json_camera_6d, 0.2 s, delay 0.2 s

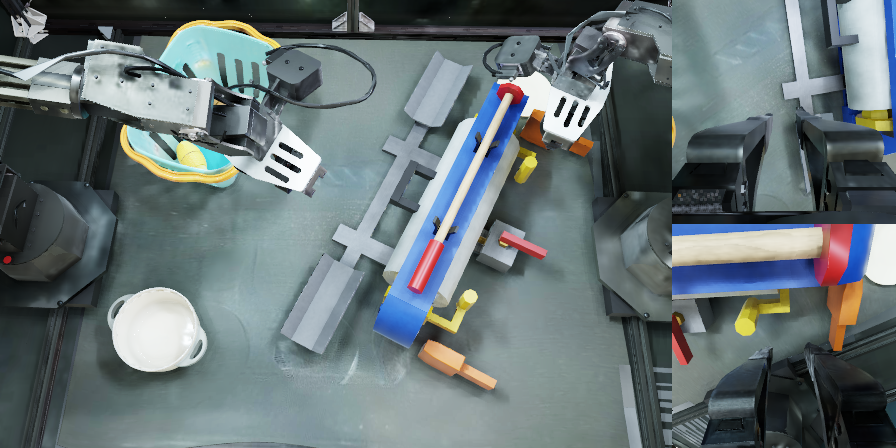R 313 -127 816, 2 37 93, 48 -82 31, 25. L -50 -60 728, 37 20 91, 78 47 -42, 17. Camera 855, -1 -36 -93
{"right": {"position": [0.313, -0.127, 0.816], "rotation": [-0.875, -0.444, 0.194, 0.484, -0.818, 0.312], "gripper": 0.025}, "left": {"position": [-0.050, -0.060, 0.728], "rotation": [0.505, -0.863, -0.020, 0.779, 0.466, -0.420], "gripper": 0.017}}

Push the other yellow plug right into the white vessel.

{"right": {"position": [0.282, -0.080, 0.785], "rotation": [-0.879, -0.440, 0.183, 0.476, -0.821, 0.315], "gripper": 0.026}, "left": {"position": [-0.082, -0.041, 0.720], "rotation": [0.576, -0.816, -0.054, 0.727, 0.542, -0.422], "gripper": 0.026}}
